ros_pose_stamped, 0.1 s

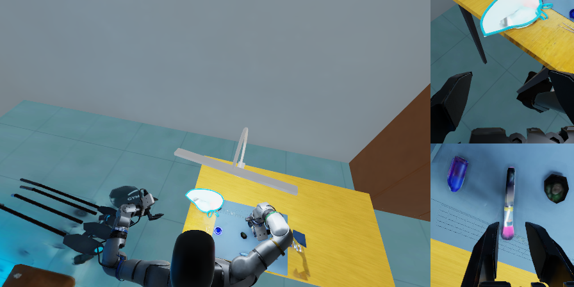R 239 -244 52, 1 1 -100, -26 97 0, 28. L 293 228 133, 38 -67 -64, -86 -50 2, 82. Camera -56 -37 1079, 62 -1 -78, 1 -100 2
right_pose: {position: {x: 0.2394, y: -0.2445, z: 0.0522}, orientation: {x: -0.131, y: 0.991, z: 0.002, w: 0.006}}
right_gripper: {position: 0.0282}
left_pose: {position: {x: 0.2930, y: 0.2277, z: 0.1331}, orientation: {x: 0.787, y: -0.449, z: 0.363, w: 0.218}}
left_gripper: {position: 0.0818}

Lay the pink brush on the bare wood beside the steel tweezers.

right_pose: {position: {x: 0.2365, y: -0.2493, z: 0.0492}, orientation: {x: -0.128, y: 0.992, z: -0.002, w: -0.002}}
right_gripper: {position: 0.0277}
left_pose: {position: {x: 0.2930, y: 0.2276, z: 0.1331}, orientation: {x: 0.787, y: -0.449, z: 0.363, w: 0.219}}
